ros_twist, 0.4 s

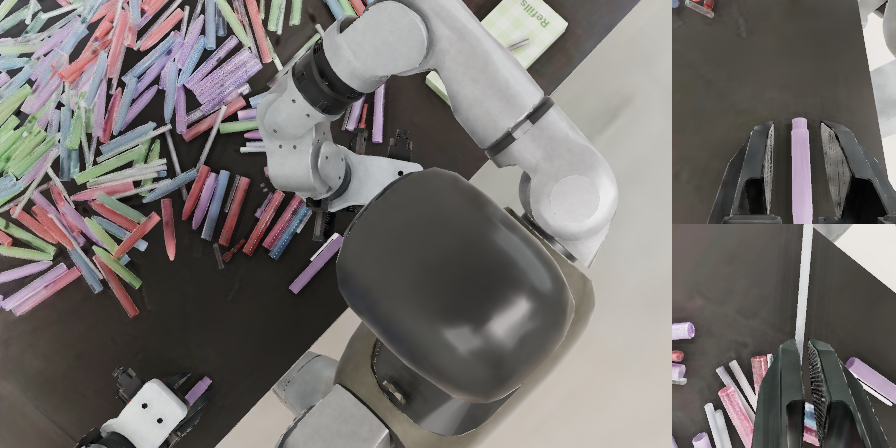R 156 -58 42, -28 -21 -94, -61 80 0, 5. L 137 209 29, 3 -77 -64, -100 -5 1, 25. Camera 38 99 1057, 12 -11 -99, -70 -71 0

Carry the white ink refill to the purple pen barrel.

right_twist: {linear: {x: 0.007, y: 0.031, z: 0.002}, angular: {x: 0.00, y: -0.01, z: -0.72}}
right_gripper: {position: 0.000}
left_twist: {linear: {x: 0.000, y: 0.000, z: 0.000}, angular: {x: 0.00, y: 0.00, z: 0.00}}
left_gripper: {position: 0.026}
